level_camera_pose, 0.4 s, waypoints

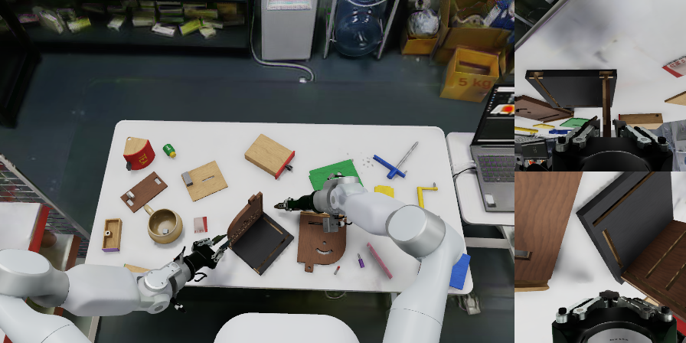R 36 1301 547, -67 71 22, -74 -61 -28, 0. L -112 1248 423, 58 50 65, -74 0 67, 20. Camera 1338, -2 89 46, 100 2 0
R509825387433571522426439472000 L472812356558550565426500567020

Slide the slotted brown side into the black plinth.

L470811353558550564426500567020
